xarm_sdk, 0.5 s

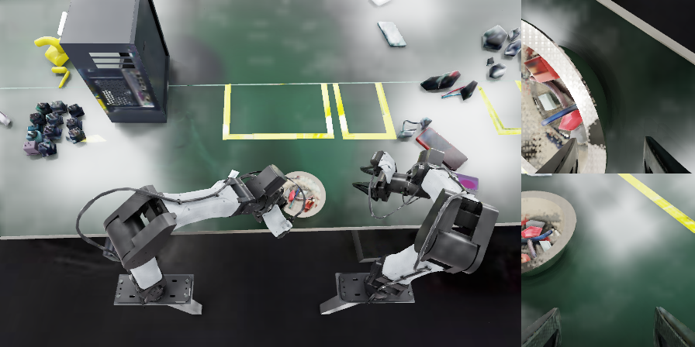R 301 -290 97, 43 75 -51, 86 -50 -1, 59. L 226 -42 54, 22 -46 -86, -45 74 -51, 42. Camera -124 27 939, 46 -2 -89, -1 -100 1
right.set_servo_cartesian([301.5, -290.0, 97.0, -178.8, -59.5, 58.7])
right.set_gripper_position(514)
left.set_servo_cartesian([226.3, -41.5, 54.4, -149.3, -2.7, -150.4])
left.set_gripper_position(361)

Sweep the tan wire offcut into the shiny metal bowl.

right.set_servo_cartesian([301.5, -289.9, 97.2, -178.8, -59.6, 58.7])
right.set_gripper_position(522)
left.set_servo_cartesian([211.3, -1.7, 162.6, -145.4, -1.8, -150.2])
left.set_gripper_position(607)
